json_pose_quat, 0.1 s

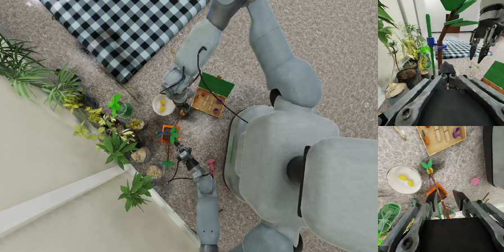R 349 -177 272, -10 28 -96, -83 51 23, 40. L 377 -21 311, 70 -70 -17, -71 -71 0, 0. Camera 286 -44 1251, 2 -6 -100, -99 -15 -1
{"right": {"position": [0.349, -0.177, 0.272], "rotation": [0.025, -0.475, 0.868, 0.146], "gripper": 0.040}, "left": {"position": [0.377, -0.021, 0.311], "rotation": [0.248, 0.708, -0.291, 0.595], "gripper": 0.000}}

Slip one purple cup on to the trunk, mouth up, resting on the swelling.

{"right": {"position": [0.331, -0.192, 0.256], "rotation": [-0.002, -0.442, 0.886, 0.142], "gripper": 0.041}, "left": {"position": [0.378, -0.021, 0.311], "rotation": [0.248, 0.707, -0.291, 0.595]}}
